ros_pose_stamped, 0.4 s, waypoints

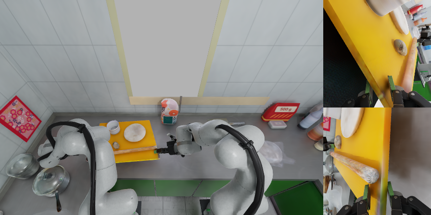R 375 89 100, 12 85 -51, 32 -52 -79, 34. L 400 547 103, 21 -86 -46, -27 -50 82, 34. Camera -128 63 1135, 68 -2 -73, -2 -100 0
right_pose: {position: {x: 0.3753, y: 0.0886, z: 0.1005}, orientation: {x: -0.861, y: -0.111, z: -0.133, w: 0.478}}
right_gripper: {position: 0.0345}
left_pose: {position: {x: 0.4003, y: 0.5469, z: 0.1032}, orientation: {x: 0.851, y: -0.064, z: 0.160, w: 0.496}}
left_gripper: {position: 0.0338}

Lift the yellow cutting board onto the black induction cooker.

right_pose: {position: {x: 0.3824, y: 0.1737, z: 0.1055}, orientation: {x: -0.857, y: -0.117, z: -0.140, w: 0.483}}
right_gripper: {position: 0.0000}
left_pose: {position: {x: 0.4026, y: 0.6254, z: 0.1071}, orientation: {x: 0.847, y: -0.068, z: 0.165, w: 0.501}}
left_gripper: {position: 0.0005}
